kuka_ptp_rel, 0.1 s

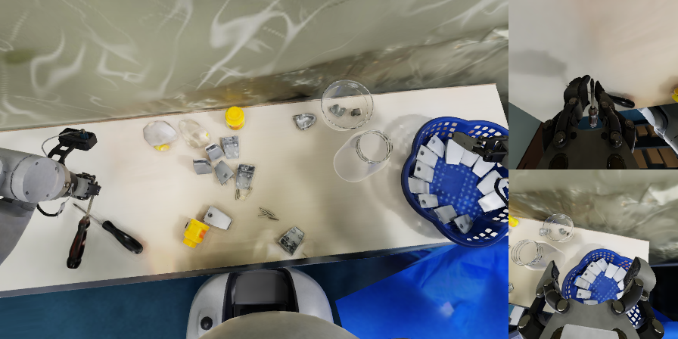R joints -94 -34 127 -117 -20 -9 67, 444 -425 229, 79 21 -58, 27 -96 1, 121. L joints 56 -16 -60 -105 13 9 -84, 363 409 66, 7 -1 -100, -22 -98 0, 7. Camera 233 27 797, 22 -1 -97, -2 -100 0

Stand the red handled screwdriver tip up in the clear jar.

L: PTP_REL {A1 -0.08, A2 0.62, A3 -0.67, A4 -0.64, A5 -1.27, A6 -0.92, A7 0.21}
L: GRIP(0.0)
